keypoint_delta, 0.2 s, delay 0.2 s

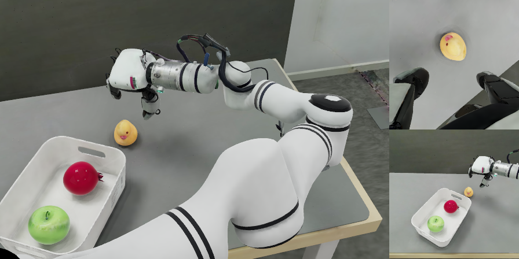R -149 716 784, -17 94 30, -85 -29 43, 65, tips 25 24 157, 22 114 166, 3 66 88, -17 69 82, -36 70 77. Camera 849, 0 72 70, 100 0 0

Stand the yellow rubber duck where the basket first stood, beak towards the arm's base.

R499501499506502497496500501t500501500i500499500
